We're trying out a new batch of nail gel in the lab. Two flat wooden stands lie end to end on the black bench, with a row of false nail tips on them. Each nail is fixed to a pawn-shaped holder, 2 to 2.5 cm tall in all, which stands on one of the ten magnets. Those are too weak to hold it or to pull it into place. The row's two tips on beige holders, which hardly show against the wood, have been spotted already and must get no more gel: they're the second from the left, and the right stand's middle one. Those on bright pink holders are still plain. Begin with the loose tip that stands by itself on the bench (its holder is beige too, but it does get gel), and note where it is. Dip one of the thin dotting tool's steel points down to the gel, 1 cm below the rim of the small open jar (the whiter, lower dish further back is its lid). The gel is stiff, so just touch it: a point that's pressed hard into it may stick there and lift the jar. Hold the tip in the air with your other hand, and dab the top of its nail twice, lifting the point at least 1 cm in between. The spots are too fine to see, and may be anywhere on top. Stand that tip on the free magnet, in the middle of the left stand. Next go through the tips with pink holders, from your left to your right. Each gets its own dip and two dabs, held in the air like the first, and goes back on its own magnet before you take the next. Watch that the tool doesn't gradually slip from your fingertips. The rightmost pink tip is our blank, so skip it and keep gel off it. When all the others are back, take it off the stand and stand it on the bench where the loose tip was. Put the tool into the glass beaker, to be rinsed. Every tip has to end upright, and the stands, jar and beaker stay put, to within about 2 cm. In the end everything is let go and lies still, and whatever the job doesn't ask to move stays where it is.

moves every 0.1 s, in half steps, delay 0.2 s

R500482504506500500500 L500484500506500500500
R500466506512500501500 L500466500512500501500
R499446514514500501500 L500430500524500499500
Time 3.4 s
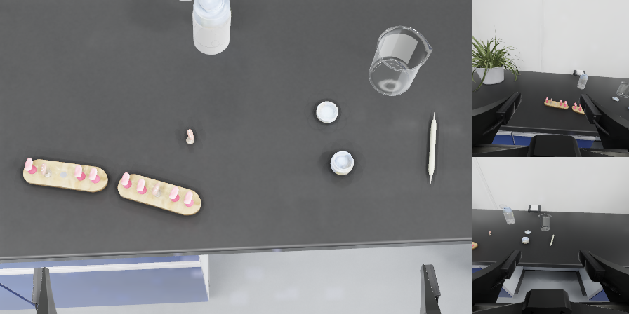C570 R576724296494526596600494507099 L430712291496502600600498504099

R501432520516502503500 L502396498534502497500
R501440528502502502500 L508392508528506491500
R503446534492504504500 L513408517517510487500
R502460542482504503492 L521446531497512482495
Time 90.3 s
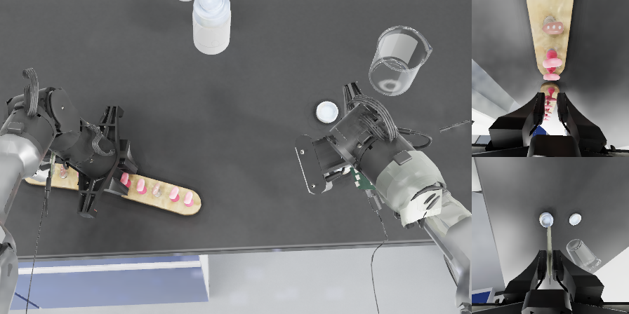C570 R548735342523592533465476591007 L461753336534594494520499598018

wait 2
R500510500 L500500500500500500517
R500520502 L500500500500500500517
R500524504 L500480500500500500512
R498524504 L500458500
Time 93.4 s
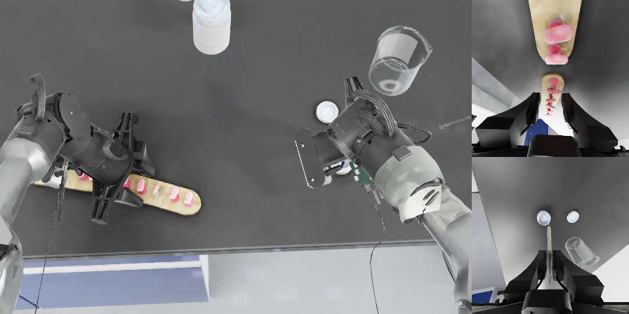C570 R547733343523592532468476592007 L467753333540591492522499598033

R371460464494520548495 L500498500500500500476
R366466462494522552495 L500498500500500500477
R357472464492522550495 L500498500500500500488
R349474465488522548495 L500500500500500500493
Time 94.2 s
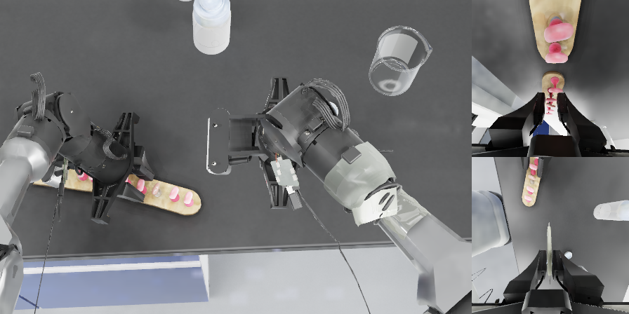C570 R509725335491597523499477597007 L467753333540591491523500597018

R379490467488514536495 L498442502506498498490
R401496470491512530495 L498454502506498498490
R433498481495508524495 L498474502
R450496490499504520495 L496486502
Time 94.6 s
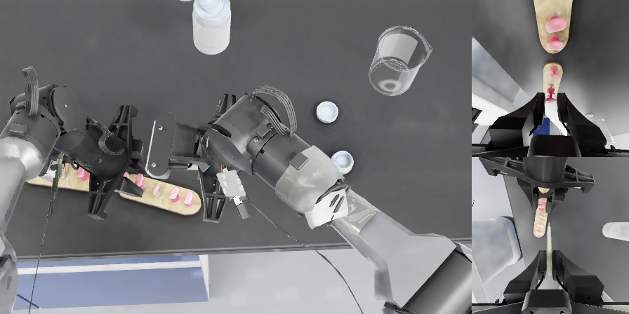C570 R490729330480597517510485598007 L468746333541591492524498597018

R464484494501502518495 L496492504
R472478493501502516495 L496492504
R476474491499500516495 L496492504
R476472491499500514495 L496492504
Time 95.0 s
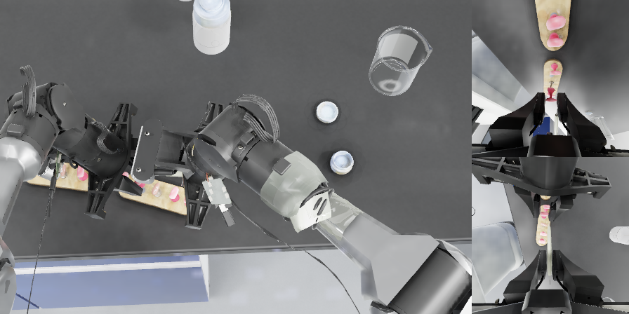C570 R486733329478596517513486598007 L468744333541591492524497597018

R476470491499500514495 L496494504
R476468491499500514495 L498496502
R478470493501500514495
R484472497504500510495
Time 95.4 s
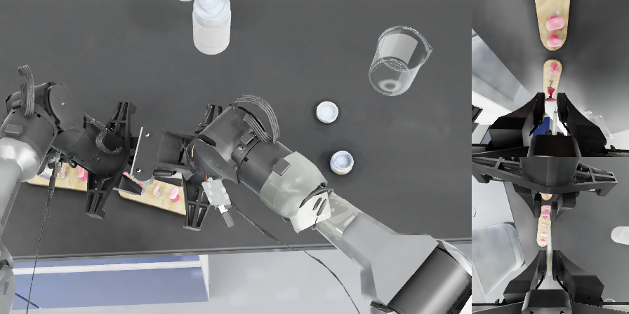C570 R485733329477596515514488598007 L468743333542591493523497597018

R490478500504500508495
R496488500
R498494502
hold
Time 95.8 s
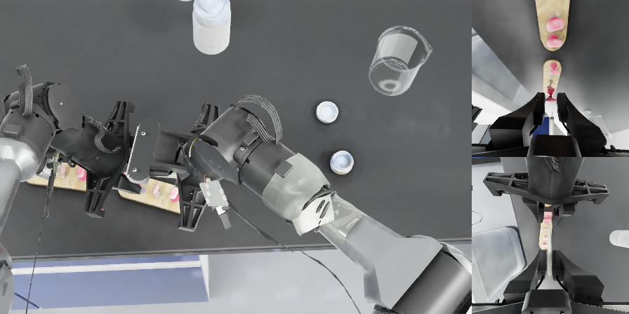C570 R483731328472595516514488598007 L467743333542591494523496597018

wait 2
R492508502
R484516501502498500495
R486518501
R492522502
R496520500
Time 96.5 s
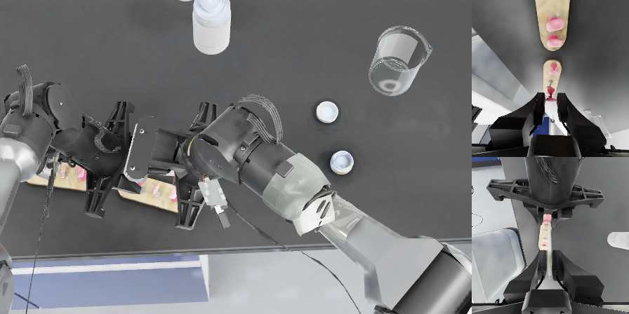C570 R482730328471594517515487598007 L467743333542591494523496597018

R498516498
R502516498
R502516498
R502516498
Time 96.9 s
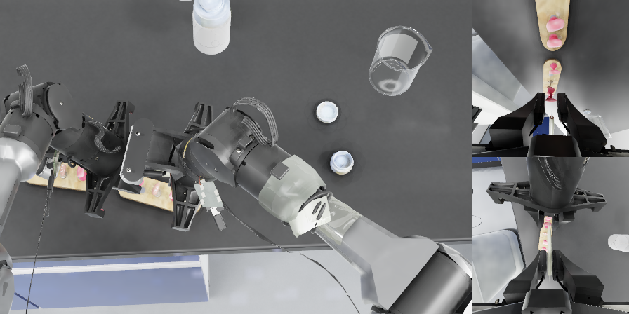C570 R481730328470594518514486598007 L467743333542591494523496597018

R502516498
R502514498
R502512498
R502506500
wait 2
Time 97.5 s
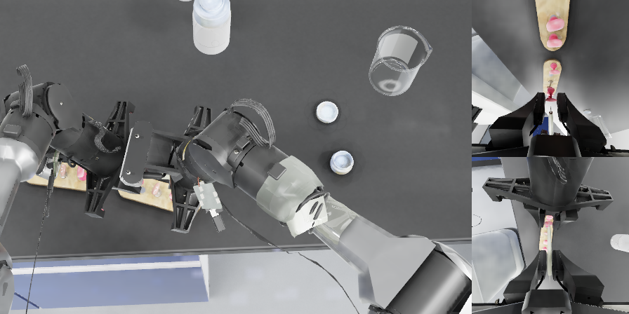C570 R481732328471594517514487598007 L467743333542591494523496597018

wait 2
R504510502496500498495
R504522502494502496495
R504520502496502496495
R504510502
